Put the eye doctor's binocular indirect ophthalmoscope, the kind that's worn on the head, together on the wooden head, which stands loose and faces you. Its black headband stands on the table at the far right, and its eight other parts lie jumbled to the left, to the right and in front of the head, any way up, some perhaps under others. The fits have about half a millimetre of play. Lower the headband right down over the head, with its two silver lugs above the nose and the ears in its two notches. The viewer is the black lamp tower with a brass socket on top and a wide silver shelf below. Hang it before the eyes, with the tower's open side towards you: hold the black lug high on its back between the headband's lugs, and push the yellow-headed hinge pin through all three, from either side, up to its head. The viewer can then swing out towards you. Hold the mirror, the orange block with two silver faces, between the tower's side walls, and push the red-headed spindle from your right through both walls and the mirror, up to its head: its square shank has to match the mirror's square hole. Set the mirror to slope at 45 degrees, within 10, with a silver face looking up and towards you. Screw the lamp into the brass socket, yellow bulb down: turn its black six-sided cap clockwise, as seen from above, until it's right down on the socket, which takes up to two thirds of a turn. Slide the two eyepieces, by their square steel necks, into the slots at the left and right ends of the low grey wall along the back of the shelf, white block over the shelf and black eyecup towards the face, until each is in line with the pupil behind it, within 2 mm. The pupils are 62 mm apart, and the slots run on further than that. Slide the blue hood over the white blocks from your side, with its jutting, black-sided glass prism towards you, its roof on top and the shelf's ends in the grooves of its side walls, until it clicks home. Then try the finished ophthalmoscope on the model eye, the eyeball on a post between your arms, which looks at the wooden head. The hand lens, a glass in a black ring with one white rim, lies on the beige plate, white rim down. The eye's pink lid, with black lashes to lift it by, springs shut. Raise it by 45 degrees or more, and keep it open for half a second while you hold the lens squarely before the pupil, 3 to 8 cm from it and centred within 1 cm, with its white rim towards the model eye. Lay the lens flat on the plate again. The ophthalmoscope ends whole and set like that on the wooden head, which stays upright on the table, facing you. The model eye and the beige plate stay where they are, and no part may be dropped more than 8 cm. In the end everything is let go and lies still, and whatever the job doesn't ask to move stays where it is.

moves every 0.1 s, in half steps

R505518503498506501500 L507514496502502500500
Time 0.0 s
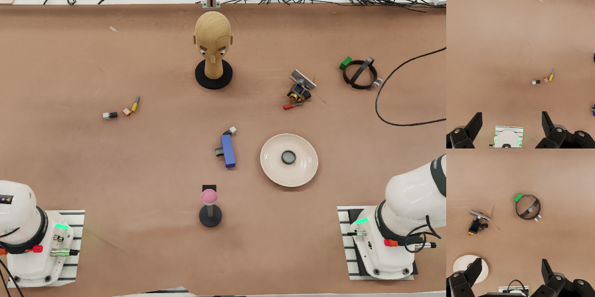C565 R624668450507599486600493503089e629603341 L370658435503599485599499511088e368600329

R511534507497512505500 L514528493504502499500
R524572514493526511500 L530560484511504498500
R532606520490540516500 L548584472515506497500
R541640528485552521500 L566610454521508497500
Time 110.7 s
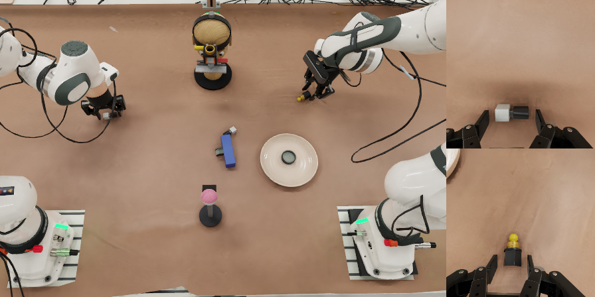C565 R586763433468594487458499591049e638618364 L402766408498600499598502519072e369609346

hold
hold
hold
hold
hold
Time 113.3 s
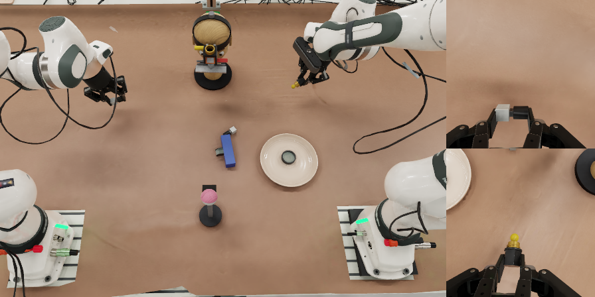C565 R574739432478598498449490586027e628605346 L416742411523597500594478524048e373600328

R374406502547476476490 L619406484498496440490
R358394502550472472490 L634394490499496434490
R352386501550472472490 L642384498498496430490
R352382502548472470490 L649380504498496428490
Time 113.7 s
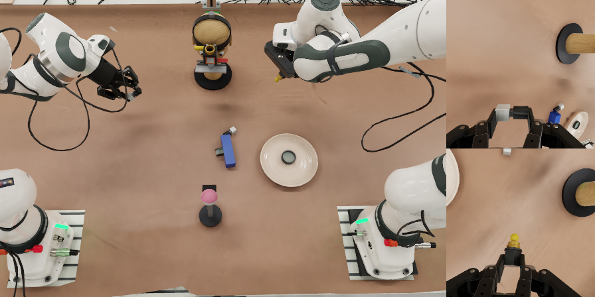C565 R555725431494598520435481574027e621602337 L435729409553585500581449530048e376598322

R350380508546472470490 L652380507499496426490
R351380513540474468490 L646386507498498430490
R346382516539474466490 L640392506499498432490
R344384517537474465490 L622408506499498442490
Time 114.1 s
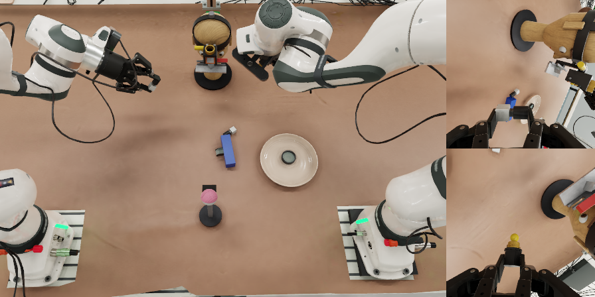C565 R536707430509589544421479558027e615601332 L454714410578563501559427534048e376598321

R334392517533474465490 L605424506502500449490
R328404515529476464490 L585442505501500459490
R324414517527478461490 L570452508502500466490
R332430516523480464490 L555460509502500474490
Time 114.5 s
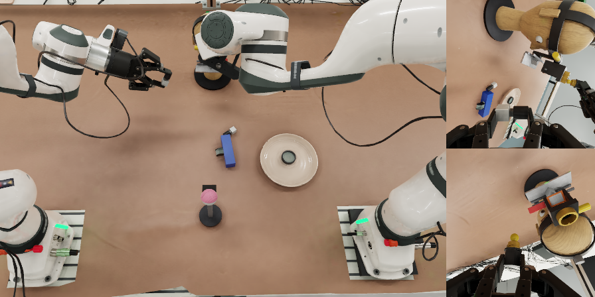C565 R517686430521574564411487544027e607605337 L463708409587550501546419536048e376599323

R340444516518484465490 L547466509503500478490
R365478516511488470490 L537470509504502482490
R385504516506488473490 L531474507506502485490
R418536518499492479490 L527476506505502487490
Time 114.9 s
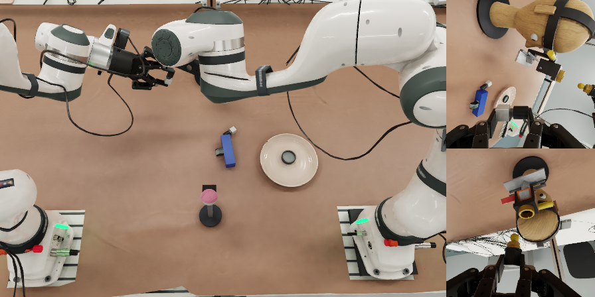C565 R500677430527561574408495538027e594613343 L465707410588547501543418536048e376599325

R445556516495494487490 L527478506505500487490
R464556512492496490490 L525478506505500489490
R475550511492496492490 L525478506505500489490
R478536505491496494490 L521482505504502491490
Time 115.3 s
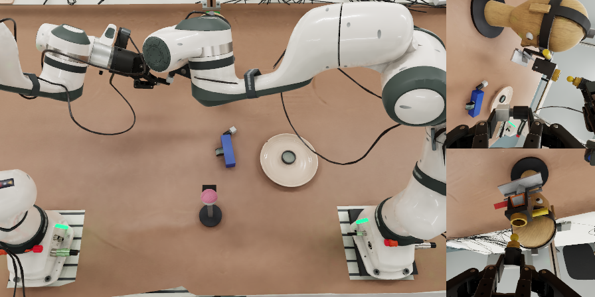C565 R497682431529560574407498538027e590618346 L467705410590544501541416535048e376599325

R477528501493496494490 L514488503503502495490
R475526500493494494490 L508494502
R476526498493494494490
R478526499493494494490
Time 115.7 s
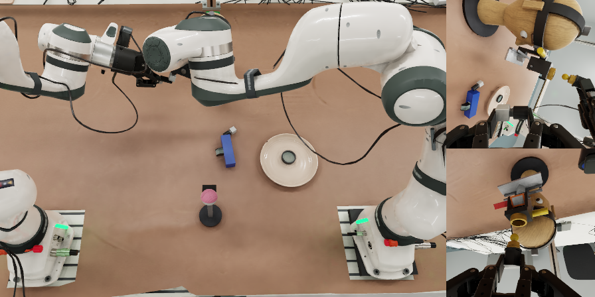C565 R497682431529560574407498538027e589618346 L468704411591542501539415534048e375599326

R478526499493496494490
R479524501493496496490
R483520502495498497490
R491512504
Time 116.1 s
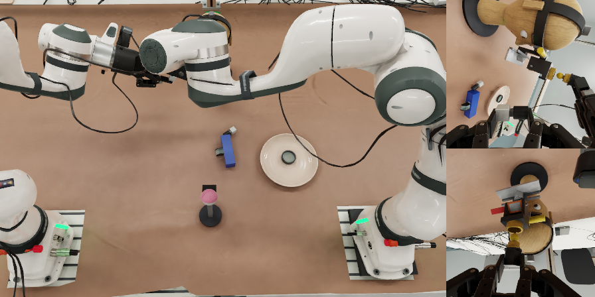C565 R494685431529562573407501536027e587620347 L468704411591542501539415534048e375599326

R498504501
hold
R502494499
R505494497
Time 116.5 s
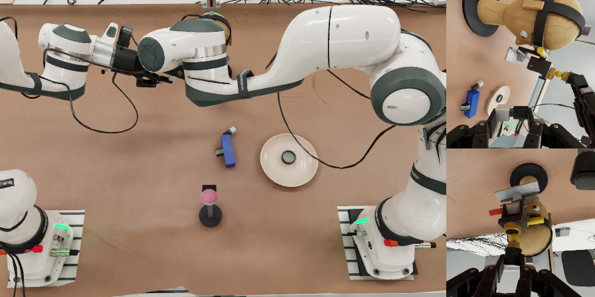C565 R494686432529562573407501536027e586621348 L468704411591542501539415534048e375599326

R505496497
R505496497
R505496497
R505496497
R505496497
R505496497
R505500497500496500490
R503502495500492500490
R503506495500488498490
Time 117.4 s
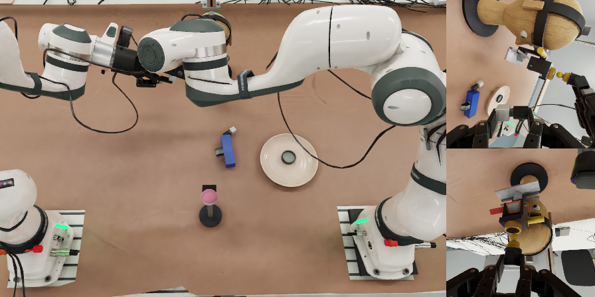C565 R494685431529562573406502535027e587621347 L468704411591542501539415534048e375599326

R503510495502484499490
R504512499502482499490
R506512501502482500490
R508512502502482500490
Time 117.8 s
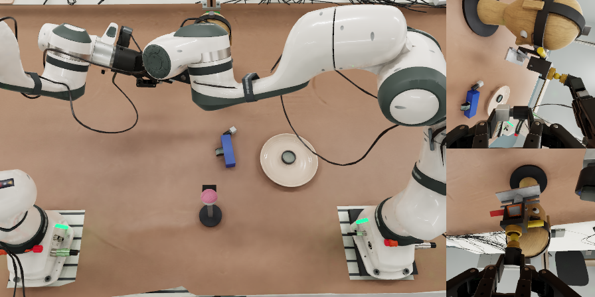C565 R494687431525561575404503529027e589619346 L468704411591542501539415534048e375599326

R506510501502482499490
R506508499502482499490
R504508499502482499490
R502508499502482500490
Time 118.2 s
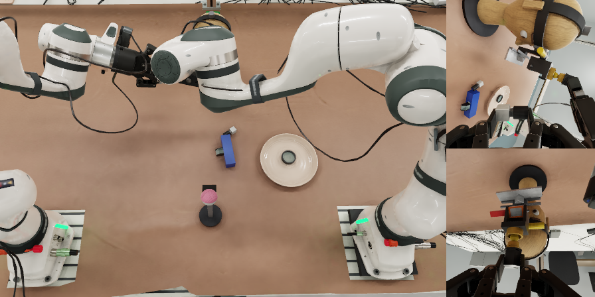C565 R494688430520560577403504523027e591616345 L468704411591542501539415534048e375599326

R502506499502484500490
R502508499501488502490
R502510499501492502490
R500514500501494502490
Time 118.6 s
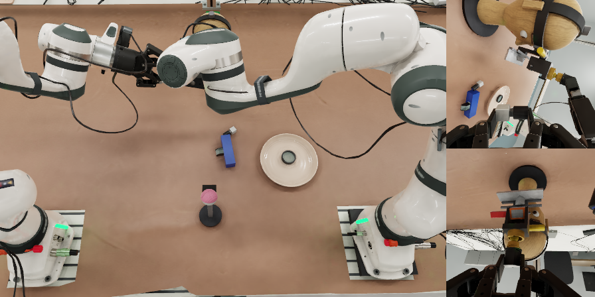C565 R495689430518560578402505519027e593615345 L468704411591542501539415534048e375599326

R500516500
R498516501
R498516501
R497514503501498506490
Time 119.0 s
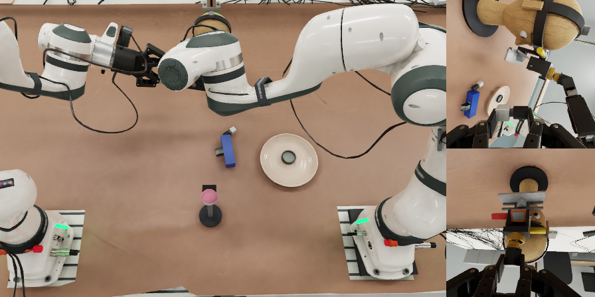C565 R495690430518559579402506518027e593615345 L468704411591542501539415534048e375599326

R497512503501498506490
R497510503501498506523
R497510503501498506523
R497512503501498506523
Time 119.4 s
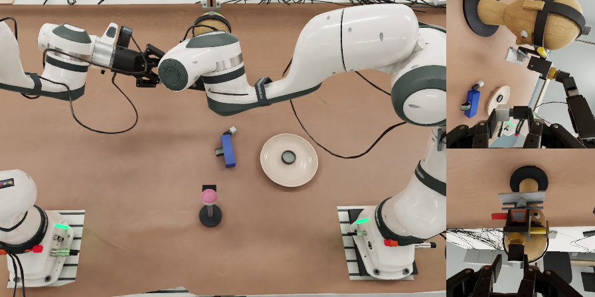C565 R495690430518559579402506518043e593615345 L468704410591542501539415534048e375599325

R497512503501498506514
R497510503
R498506500
hold
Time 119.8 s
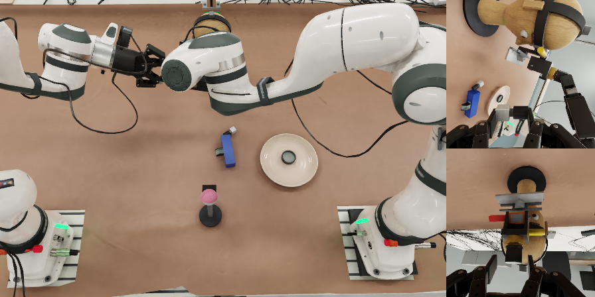C565 R495692431516559579402503517050e593615345 L468704410591542501539415534048e375599325

hold
hold
hold
hold
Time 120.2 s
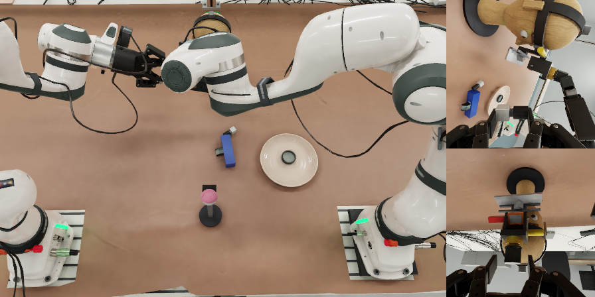C565 R494691430515560579402503517050e594615345 L468704410591542501539415534048e375599325

R500488490498500500500
R497480477496500501500
R497480479480504506500
R502486482463506510500
R506494493441510517500
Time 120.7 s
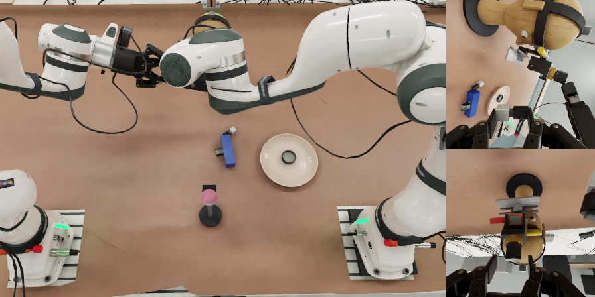C565 R494690427515566574402501519050e595614345 L468704410591542501539415534048e375599325

R503496505426510520500
R497496512416510524500
R489500512414510525500
R478508507414510525500
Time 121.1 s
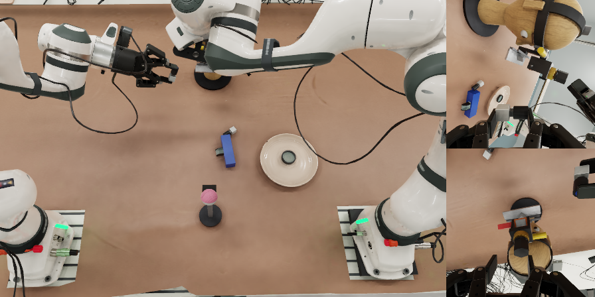C565 R498686429510589545403498526050e599615350 L468704410591542501539415534048e375599325

R473518502415510523500
R468526495422508519500
R467526492430504517500
R466534488445502514500
